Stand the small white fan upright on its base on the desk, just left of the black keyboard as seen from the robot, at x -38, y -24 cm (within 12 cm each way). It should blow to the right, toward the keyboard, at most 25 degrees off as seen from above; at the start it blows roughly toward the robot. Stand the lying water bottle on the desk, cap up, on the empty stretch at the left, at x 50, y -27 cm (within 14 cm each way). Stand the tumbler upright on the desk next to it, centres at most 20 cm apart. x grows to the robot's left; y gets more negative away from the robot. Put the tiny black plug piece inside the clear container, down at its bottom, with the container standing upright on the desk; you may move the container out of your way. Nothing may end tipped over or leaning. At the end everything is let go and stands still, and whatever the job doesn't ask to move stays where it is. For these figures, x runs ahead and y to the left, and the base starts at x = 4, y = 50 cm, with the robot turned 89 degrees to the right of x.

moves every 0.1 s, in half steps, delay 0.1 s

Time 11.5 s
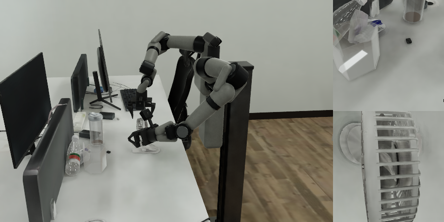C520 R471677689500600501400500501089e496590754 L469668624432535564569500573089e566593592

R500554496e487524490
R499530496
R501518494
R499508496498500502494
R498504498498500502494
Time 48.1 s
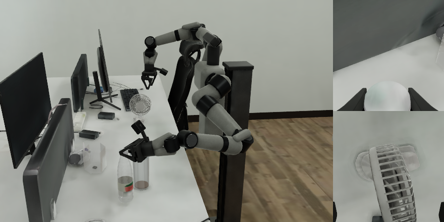C520 R476662787499600501479500402080e547580786 L459665573411528536538501593032e578664601

L500516500
L502512500
L502508500
L502508500
L502508500
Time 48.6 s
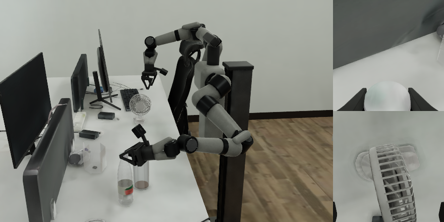C520 R476662787499600501479500402080e547580786 L459666573411526537538502592032e578665602

L502508500
L500508500
L500508500
L502506500
L502506500
L502506500
L502506500
L502504500
L502504500
L500504500
L500504500
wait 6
L500504500502500500532
L500504500500500500532
L500502502500500500528
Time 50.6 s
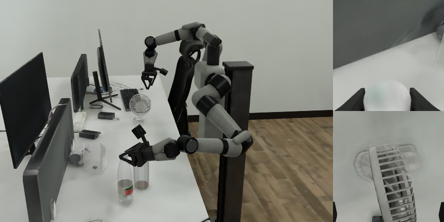C520 R476662787499600501479500402080e547580786 L459669573411527537539500592054e578665603

L498482500498500504509
L496480501
L496482499
L498486500
L508490497
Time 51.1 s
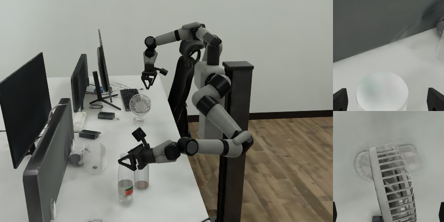C520 R476662787499600501479500402080e547580786 L459669573411527537538500592062e579666603

L521490493
L544480485
L563478480
L572464475
L574458475
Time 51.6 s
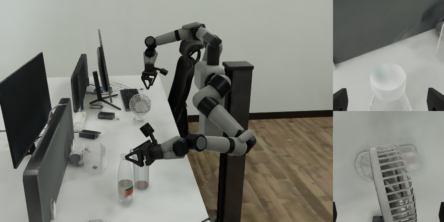C520 R476662787499600501479500402080e547580786 L470660568411527537539502592062e582665605

L557468481
L540484485
L519498494e497508508
L508500497e495510507
hold
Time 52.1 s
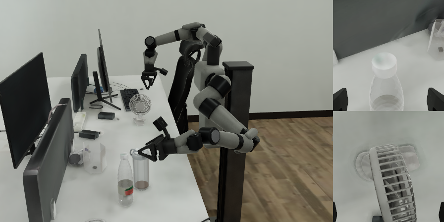C520 R476662787499600501479500402080e547580786 L479655564411527537538501592062e586665606

hold
hold
L502504500
hold
hold
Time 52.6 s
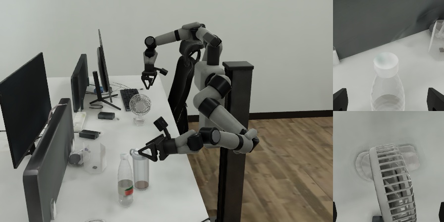C520 R476662787499600501479500402080e547580786 L479655564411526537538501592062e585666607

hold
hold
hold
hold
hold
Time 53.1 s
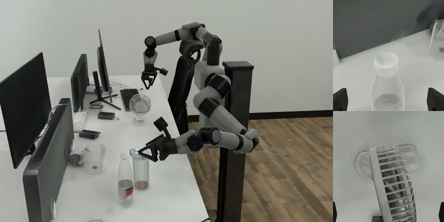C520 R476662787499600501479500402080e547580786 L479655564411527537538501592062e585666607

hold
hold
hold
hold
hold
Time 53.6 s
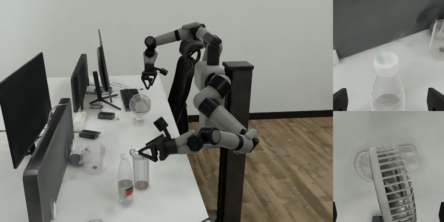C520 R476662787499600501479500402080e547580786 L479655564411527537538501592062e585666607

done
